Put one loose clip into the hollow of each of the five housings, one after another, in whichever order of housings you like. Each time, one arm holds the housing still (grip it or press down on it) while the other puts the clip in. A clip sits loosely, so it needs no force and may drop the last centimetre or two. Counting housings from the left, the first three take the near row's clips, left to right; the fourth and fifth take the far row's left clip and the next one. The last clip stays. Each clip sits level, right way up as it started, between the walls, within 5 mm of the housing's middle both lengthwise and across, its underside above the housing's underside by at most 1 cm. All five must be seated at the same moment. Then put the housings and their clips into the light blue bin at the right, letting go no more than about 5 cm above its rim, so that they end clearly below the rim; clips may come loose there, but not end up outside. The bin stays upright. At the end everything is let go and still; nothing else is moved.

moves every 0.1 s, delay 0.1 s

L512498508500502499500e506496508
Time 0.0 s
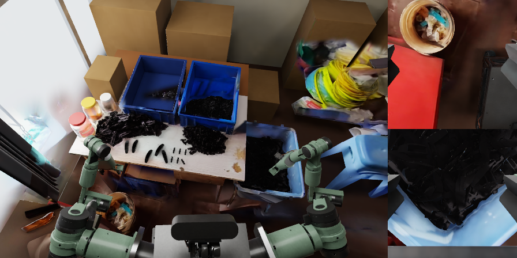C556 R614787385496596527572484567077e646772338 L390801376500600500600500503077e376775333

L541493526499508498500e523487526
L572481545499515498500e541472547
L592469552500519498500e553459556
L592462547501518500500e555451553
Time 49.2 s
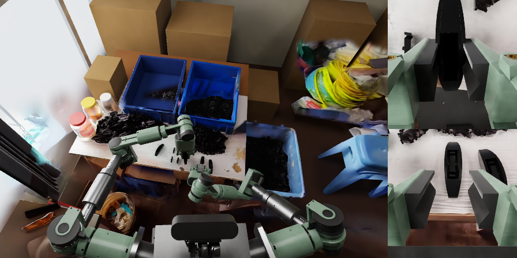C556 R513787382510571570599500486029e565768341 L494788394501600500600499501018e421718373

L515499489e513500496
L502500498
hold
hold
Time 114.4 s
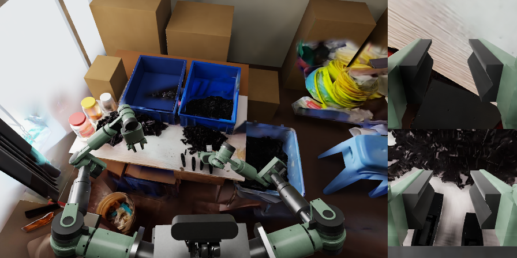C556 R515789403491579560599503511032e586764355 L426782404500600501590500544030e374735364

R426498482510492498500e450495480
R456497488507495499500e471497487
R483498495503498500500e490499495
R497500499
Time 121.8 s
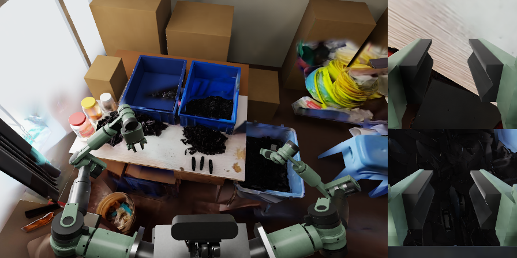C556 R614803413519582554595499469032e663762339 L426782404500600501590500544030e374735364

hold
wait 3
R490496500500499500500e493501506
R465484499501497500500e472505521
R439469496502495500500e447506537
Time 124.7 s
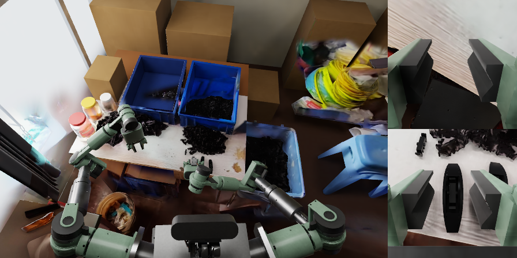C556 R502788391498571570600500503032e569763349 L426782404500600501590500544030e374735364

hold
R501503501
R502507502
R502508502
R502508502500501500500e500511489
R501508501e499512487
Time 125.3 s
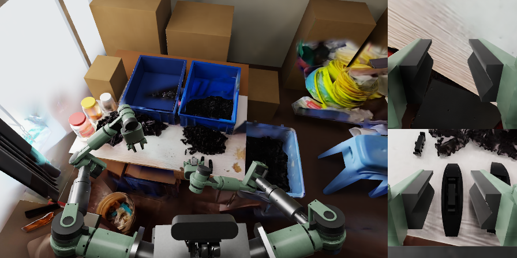C556 R503790393498570571600500503032e570764349 L426782404500600501590500544030e374735364

R501509499
R500509499
R500509500
R500507500
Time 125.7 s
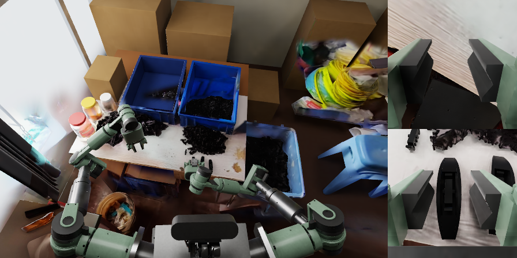C556 R503794393498571571600500503032e571767346 L426782404500600501590500544030e374735364

R500504500
R500502500500500500495e499505494
R500501500500500500495e498504494
R500501500500500500495
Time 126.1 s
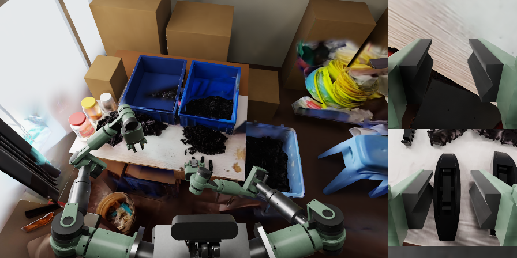C556 R504795393498570571600500503030e572769344 L426782404500600501590500544030e374735364

R500500500500500500493
R500500500500500500493
R500500500500500500493
R500500500500500500493
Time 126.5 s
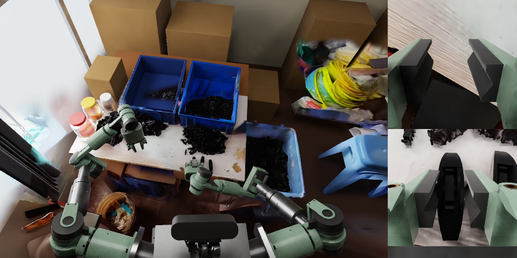C556 R504796393498570571600500503020e572769344 L426782404500600501590500544030e374735364

R500500500500500500493
R500500500500500500493
R500500500500500500495
R500500500500500500495
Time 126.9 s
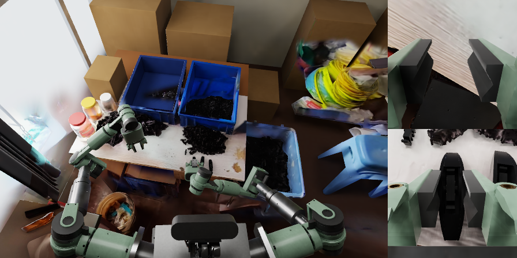C556 R504796393498570571600500503018e572769344 L426782404500600501590500544030e374735364

R500494500500500500506
R499489499
R499487499
R499486500
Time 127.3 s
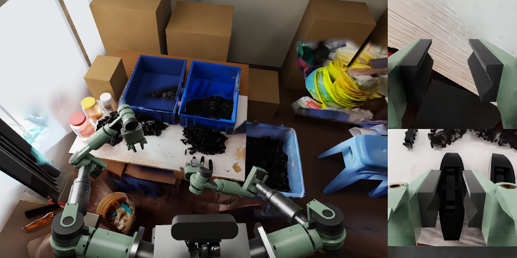C556 R504793392499571571600500502018e571768344 L426782404500600501590500544030e374735364

R499487500
R499487499e492497498
R499492500e495500496
hold
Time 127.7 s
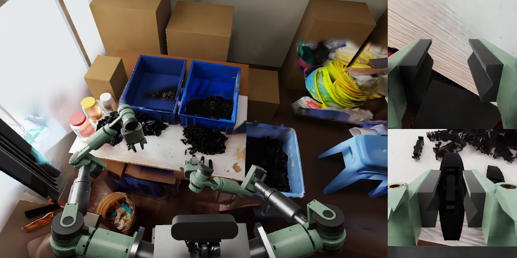C556 R503788392498571571600500503018e568766345 L426782404500600501590500544030e374735364

hold
hold
R510500502500502500500e506500503
R534500508499506501500e522501512
R565499514498510502500e543501522
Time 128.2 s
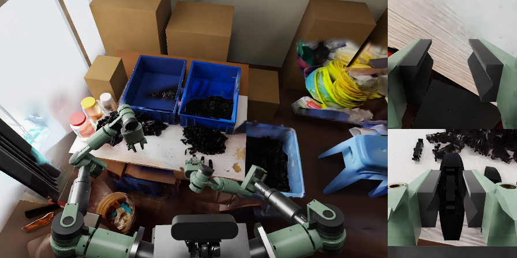C556 R506787393499571571600500501018e571766346 L426782404500600501590500544030e374735364

R590498515498513501500e561500526
R604496511499514500500e571497525
R608493504500514499500e574494521
R600491498501513498500e569491514
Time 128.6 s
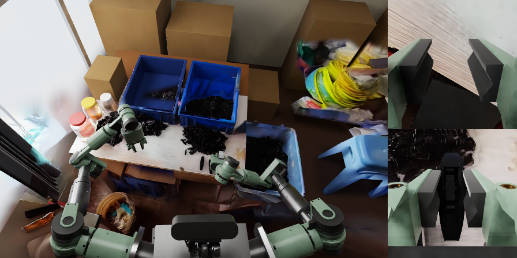C556 R545785398511572568598502482018e595765356 L426782404500600501590500544030e374735364

R580492495502510497500e555491508
R550495496501506498500e535494504
R519498498e514497501
R503499500
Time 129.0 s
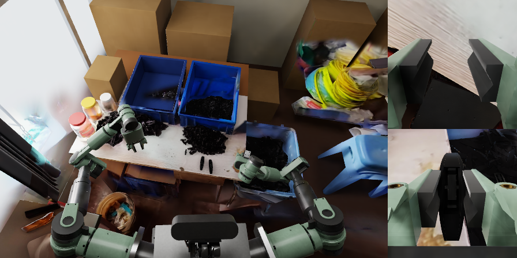C556 R574782398522570567595500469018e615763361 L426782404500600501590500544030e374735364

hold
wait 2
R507505504e510502497
R527518516500504500500e534504490
R552531527500508500500e560505481
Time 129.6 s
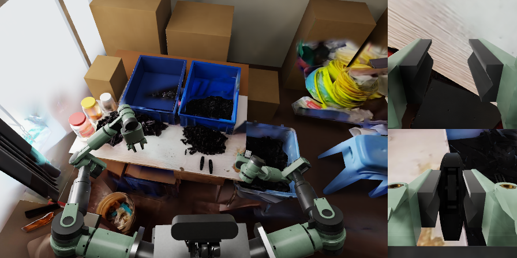C556 R576784399522571567595500468018e621763359 L426782404500600501590500544030e374735364

R572539530500510500500e575502472
R581540526499510499500e577497466
R575532518499509499500e564492468
R551519509500506499500e541493478
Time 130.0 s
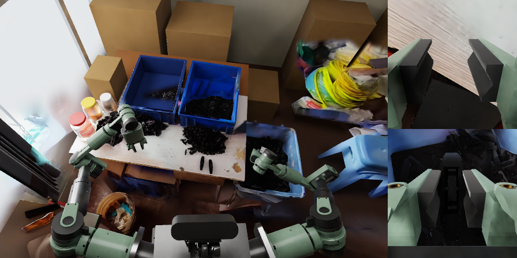C556 R605799412532571563589500455018e648763350 L426782404500600501590500544030e374735364

R521507503e516496491
R504501500
hold
hold
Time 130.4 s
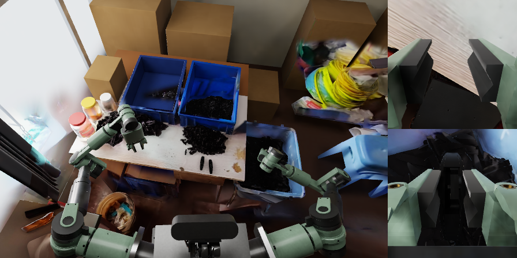C556 R615803413535570562588499452018e657761345 L426782404500600501590500544030e374735364

hold
R500501500500500500516
R500500500500500500516
R500500500500500500513
hold
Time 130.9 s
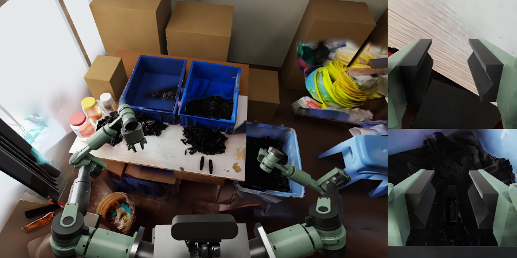C556 R615803413535570562588499452031e657761345 L426782404500600501590500544030e374735364

hold
hold
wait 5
R485489499500499500500e487501509
R454466495500496500500e457502528
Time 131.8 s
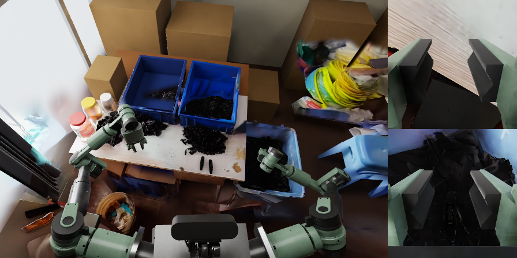C556 R614802413535571562588499452032e654761346 L426782404500600501590500544030e374735364

R434450490501493501500e436500539
R447459489501494501500e446497530
R477482494e475497513
R495496499
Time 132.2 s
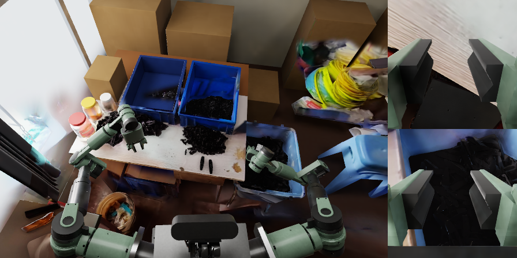C556 R592787409529570565591500459032e635761357 L426782404500600501590500544030e374735364

hold
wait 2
R491501501500499500500e493501502
R467505502499497501500e474505505
R437508500498494502500e449508507
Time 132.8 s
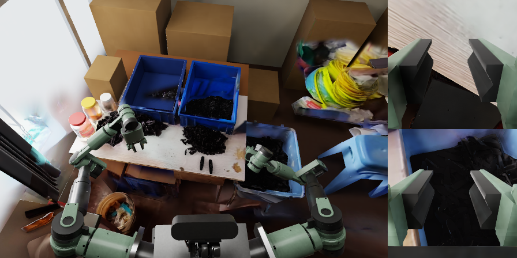C556 R589787409529571564592500460032e630762358 L426782404500600501590500544030e374735364

R412509496498492502500e429508506
R397506490499490502500e417505501
R392502481500489501500e413501494
R396497474501489499500e415497488
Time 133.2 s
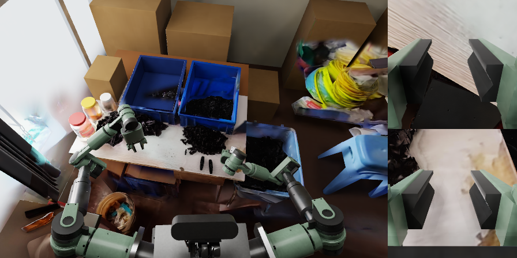C556 R552791405519573565596501471032e602765358 L426782404500600501590500544030e374735364

R409493471502489498500e425494483
R430493473502491499500e444494483
R457495481502494500500e467496488
R484497492e487498496
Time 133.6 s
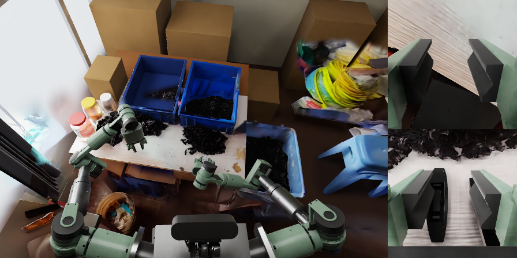C556 R517789393510571569599500485032e574763352 L426782404500600501590500544030e374735364

R497499499
hold
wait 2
R501503501
R502507501
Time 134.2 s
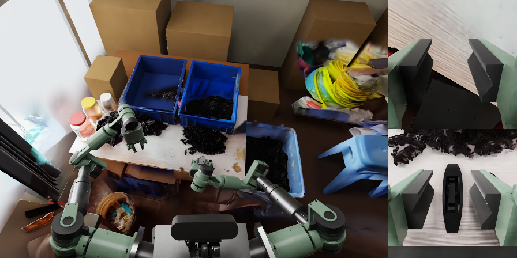C556 R515788392509571570599500487032e572763351 L426782404500600501590500544030e374735364

R502508501
R502508502500501500500e500510490
R501508502e499512488
R501509500
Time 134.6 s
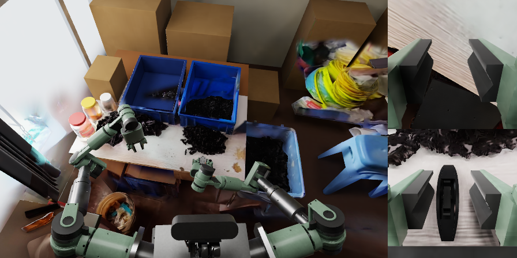C556 R516791394510570571599500486032e573765349 L426782404500600501590500544030e374735364

R500509499
R500509500
R500507500
R500505500
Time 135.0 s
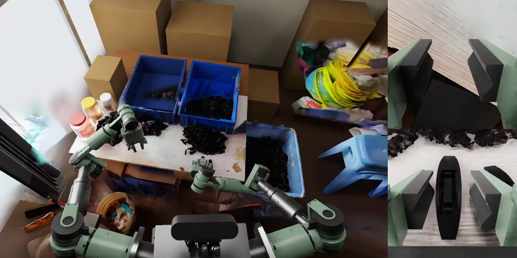C556 R516794393510570570599500486032e574768347 L426782404500600501590500544030e374735364

R500502500500500500495e498505493
R500501500500500499495e498504494
R500501499500500500495
R500500500500500500493
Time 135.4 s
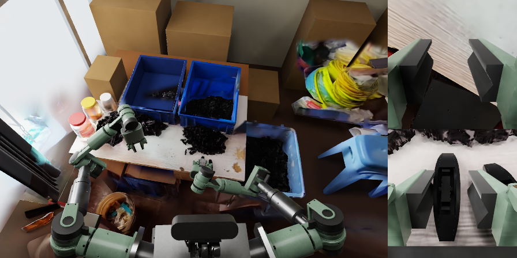C556 R516796394511570570599500485028e574769345 L426782404500600501590500544030e374735364

R500500500500500500493
R500500500500500500493
R500500500500500500493
R500500500500500500493
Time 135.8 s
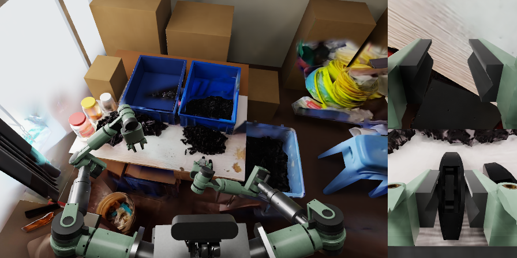C556 R516796393511570570599500485019e574769345 L426782404500600501590500544030e374735364

R500500500500500500493
R500500500500500500495
R500500500500500500495
R499494500500500500506
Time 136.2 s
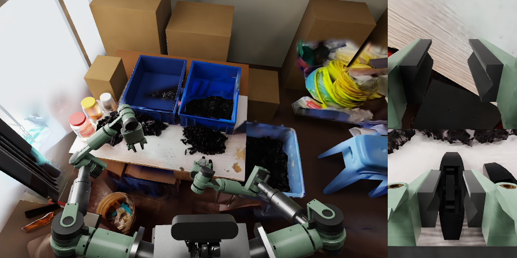C556 R516796393511570570599500485018e574769345 L426782404500600501590500544030e374735364

R499489499
R499487499
R499486500
R499487500
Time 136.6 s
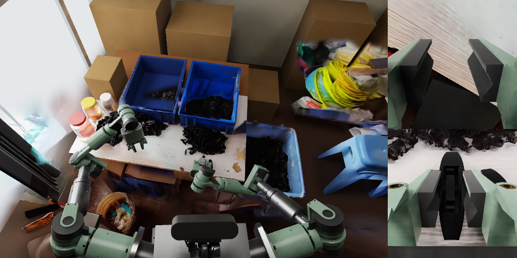C556 R516792393511570570599499485018e572768346 L426782404500600501590500544030e374735364

R499487499e493498498
R499492499e495501496
hold
hold
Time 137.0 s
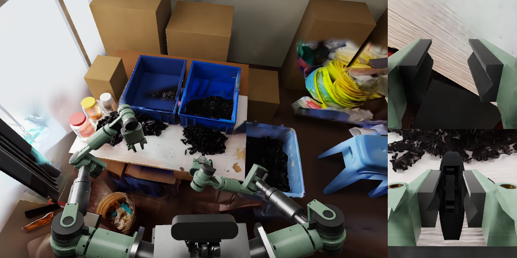C556 R515787393510570571599500486018e571766346 L426782404500600501590500544030e374735364

hold
R514501504499502500500e509501505
R550501514498508501500e533501517
R591499521498515501500e561500527
R616494519499518500500e579496529
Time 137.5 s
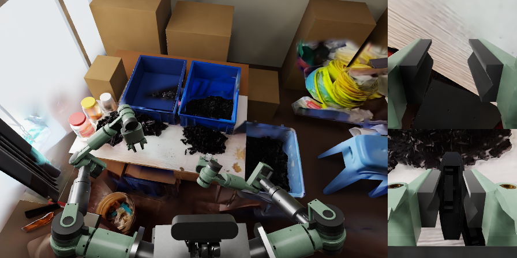C556 R529787397515572568597501478018e580766351 L426782404500600501590500544030e374735364

R622490511501518499500e585492523
R605489503502515498500e574491514
R568492499501510498500e548492506
R527496499500504499500e519496502
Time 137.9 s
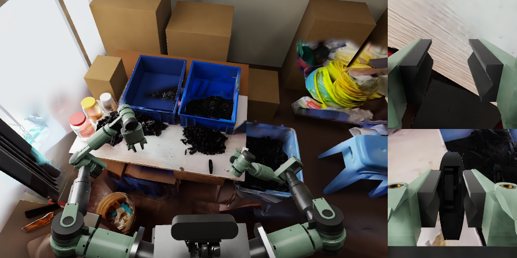C556 R575783402532570563589500455018e609763360 L426782404500600501590500544030e374735364

R505499500
hold
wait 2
R509506503500501500500e511501498
R533521510501505500500e538503492
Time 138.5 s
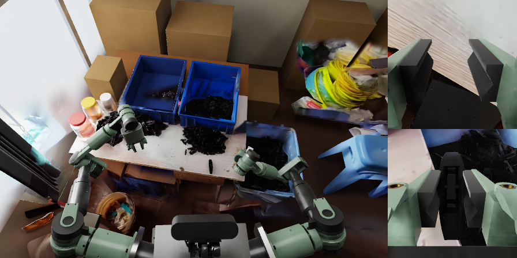C556 R579783402534570563588500453018e616763360 L426782404500600501590500544030e374735364

R560536513501510500500e565502484
R576545508500511499500e576498477
R573542502499510499500e570494475
R551527498498507499500e546494482
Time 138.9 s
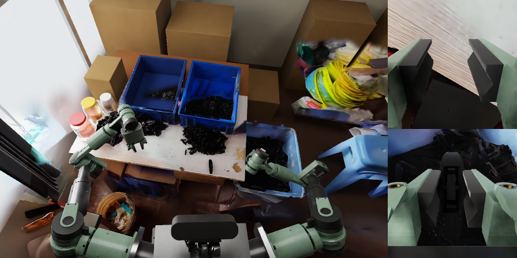C556 R604798406541570558581501442018e638763355 L426782404500600501590500544030e374735364

R522510498499503500500e518497492
R504502499
hold
hold
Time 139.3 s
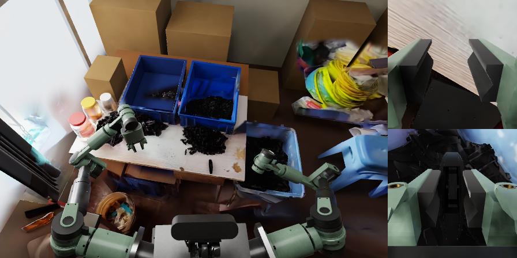C556 R614803406545570556578500438018e649761351 L426782404500600501590500544030e374735364

hold
R500500500500500500516
R500500500500500500516
R500500500500500500513
hold
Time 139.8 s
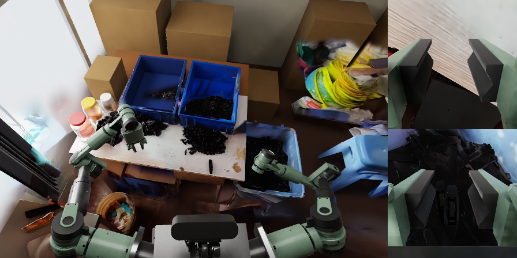C556 R614803406545570556578500438031e649761351 L426782404500600501590500544030e374735364

hold
hold
hold
hold
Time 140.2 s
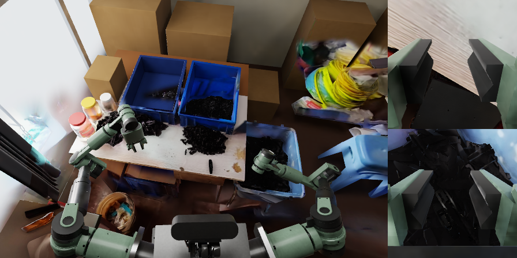C556 R614803406545570556578500438032e649761351 L426782404500600501590500544030e374735364

hold
hold
hold
hold
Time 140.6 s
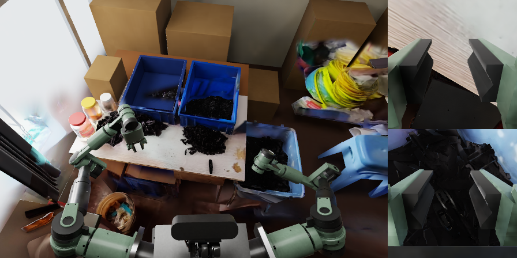C556 R614803406545570556578500438032e647761352 L426782404500600501590500544030e374735364

R479490499500496500500e485501508
R435467493500486500500e451500525
R410450484500479500500e427496534
R429458484501483500500e438494525
R469482493501493501500e472496510
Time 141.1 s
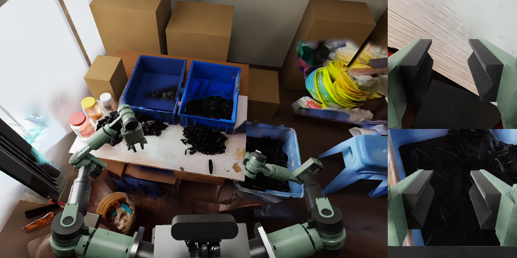C556 R588789401532571563590499456032e630761359 L426782404500600501590500544030e374735364

R494497499
hold
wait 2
R484501499499497500500e489501501
R442505496499487501500e463504503
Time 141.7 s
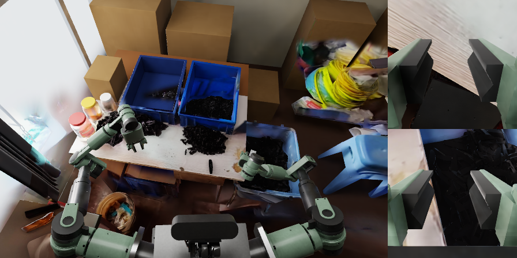C556 R582786400529571565591500460032e620761361 L426782404500600501590500544030e374735364

R397507488499477501500e437506500
R377503478500472500500e422504497
R386500471501474500500e428501492
R426498476501483500500e453499493
